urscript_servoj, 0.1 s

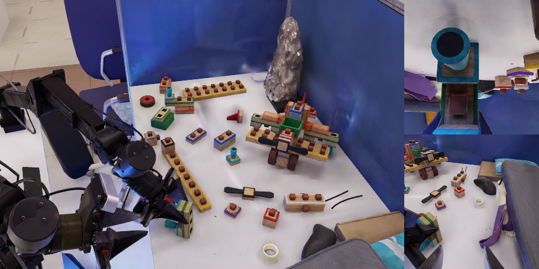R joints -60 30 24 -24 -54 -26, 224 -389 197, 95 0 -32, 1 -100 3, 38. L joints -62 161 148 -27 -21 168, 348 -302 67, 60 -52 -62, 66 75 0, 31. Camera 161 -819 740, 31 71 -63, 92 -40 0
servoj([-1.0429, 0.5164, 0.4137, -0.4143, -0.9374, -0.4610]) # right
rq_move(143) # right
servoj([-1.0845, 2.8028, 2.5879, -0.4702, -0.3744, 2.9237]) # left
rq_move(165) # left

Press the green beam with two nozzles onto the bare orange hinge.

rq_move(146) # right
servoj([-1.0871, 2.8013, 2.5779, -0.4527, -0.3758, 2.9219]) # left
rq_move(255) # left
